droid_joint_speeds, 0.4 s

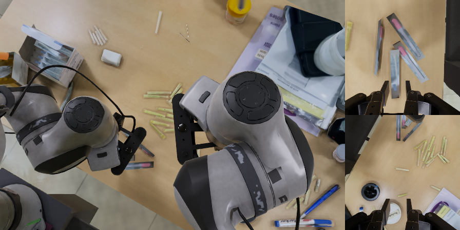R joints -90 28 127 -135 -24 115 -73, 385 -68 292, 0 0 -100, 83 55 0, 30. L joints -37 -7 14 -171 7 162 62, 279 174 63, -2 2 -100, -100 5 3, 30. Camera 240 -39 1095, 18 10 -98, 48 -87 0

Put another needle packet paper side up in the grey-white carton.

[0.00, 0.00, 0.00, 0.00, 0.00, 0.00, 0.00, 0.66, 0.02, -0.01, -0.02, 0.00, -0.01, 0.00, 0.00, 0.65]
